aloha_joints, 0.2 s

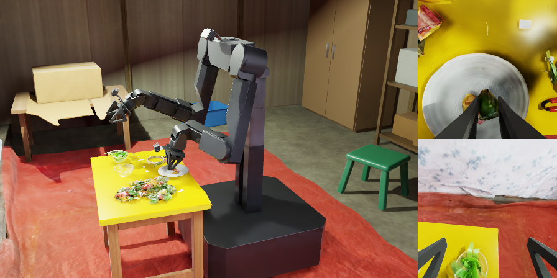R joints -11 10 0 -104 -3 2 57, 613 -260 222, 85 -6 -53, 1 -99 13, 99. L joints 16 -9 -70 98 29 73 -66, 391 -13 32, 25 -13 -96, 3 -99 14, 23. Torso joints 164. Base. Camera 835 1691 807, -33 -88 -34, -94 35 0
[0.273, -0.152, -1.230, 1.712, 0.513, 1.267, -1.153, 0.23, -0.198, 0.172, -0.008, -1.814, -0.057, 0.027, 1.000, 0.99, 0.164, 0.000, 0.000, 0.000]

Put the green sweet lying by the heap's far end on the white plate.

[0.249, -0.142, -1.199, 1.706, 0.471, 1.236, -1.174, 0.18, -0.198, 0.172, -0.008, -1.814, -0.057, 0.027, 1.000, 0.99, 0.164, 0.000, 0.000, 0.000]
